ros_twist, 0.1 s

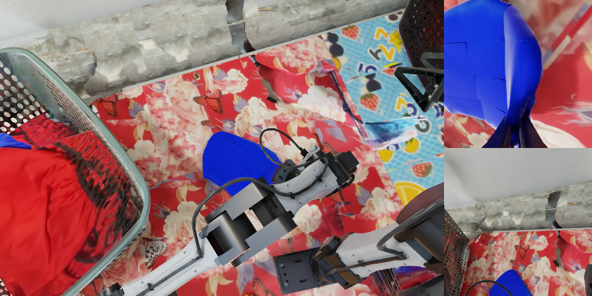R 299 -389 488, 79 52 -32, 38 -83 -42, 98. L 222 -186 101, 29 28 -91, -73 -56 -40, 9. Camera 58 1 1009, 30 -6 -95, -20 -98 0

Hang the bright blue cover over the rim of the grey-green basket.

right_twist: {linear: {x: 0.000, y: 0.000, z: 0.000}, angular: {x: 0.00, y: 0.00, z: 0.00}}
right_gripper: {position: 0.098}
left_twist: {linear: {x: -0.002, y: -0.004, z: 0.023}, angular: {x: 0.00, y: 0.00, z: 0.00}}
left_gripper: {position: 0.000}
